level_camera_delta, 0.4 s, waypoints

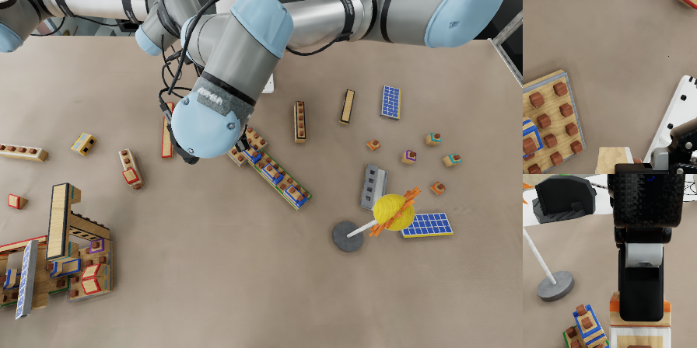R -44 505 413, 44 57 -70, -90 29 -32, 32. L -41 464 366, 2 76 65, -44 -57 69, 31. Camera 697, 5 90 43, 100 -5 0

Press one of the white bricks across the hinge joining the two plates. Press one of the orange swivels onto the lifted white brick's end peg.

R500498498500500500468 L500498498500499501513
